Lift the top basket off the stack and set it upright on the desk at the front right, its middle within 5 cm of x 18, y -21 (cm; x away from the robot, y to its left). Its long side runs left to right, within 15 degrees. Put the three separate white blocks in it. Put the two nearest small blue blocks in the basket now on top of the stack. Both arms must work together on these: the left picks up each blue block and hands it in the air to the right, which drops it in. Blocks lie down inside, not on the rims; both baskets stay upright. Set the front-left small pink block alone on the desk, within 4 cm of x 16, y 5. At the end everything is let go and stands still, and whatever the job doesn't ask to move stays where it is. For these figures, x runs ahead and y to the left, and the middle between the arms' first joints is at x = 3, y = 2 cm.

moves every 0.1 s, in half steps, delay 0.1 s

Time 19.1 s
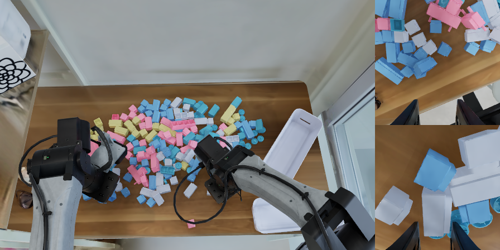C567 R522714290502600498582499557029 L444680288505600508590499456033

R502500502502500500479
R502500500500500500490
R502498500500500500490
R502498502500500500490
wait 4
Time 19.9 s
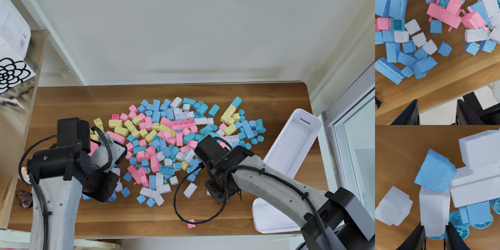C567 R522714290502600498582500557018 L444680288505600508590499456033

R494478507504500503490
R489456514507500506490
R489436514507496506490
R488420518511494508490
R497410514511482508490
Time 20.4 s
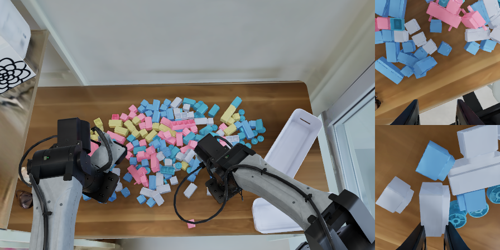C567 R523710289503600497581499558018 L444680288504600508590499456033

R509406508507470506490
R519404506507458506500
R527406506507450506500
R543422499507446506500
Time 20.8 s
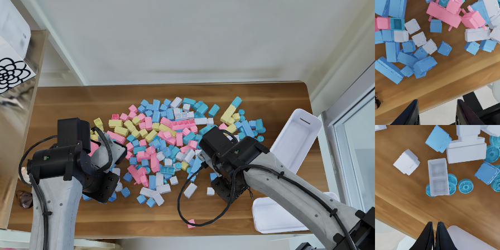C567 R526697287504600496572500569005 L444680288504600508590499456033

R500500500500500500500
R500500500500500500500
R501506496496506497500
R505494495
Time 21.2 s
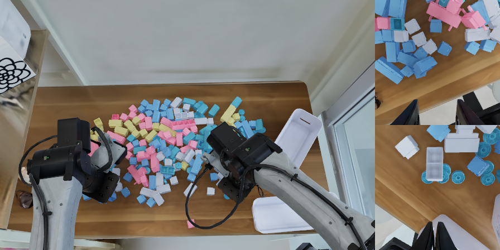C567 R529694287504600496565501576005 L444680288504600508590499456033

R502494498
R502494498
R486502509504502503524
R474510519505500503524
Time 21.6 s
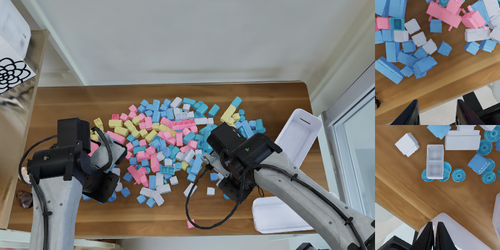C567 R529694287504600496565501576011 L444680288504600508590499456033

R468514526505502503511
R473522521504502503508
R478522516504502503508
R483520511
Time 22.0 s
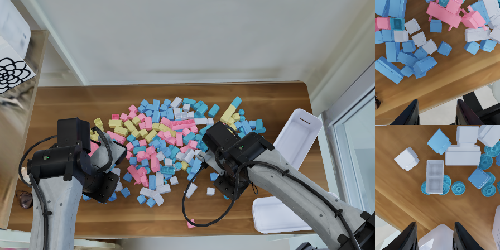C567 R526697290502600498564500577034 L444680288504600508590499456033

R491522504
R494524499
R494524499
R494524499500504498500
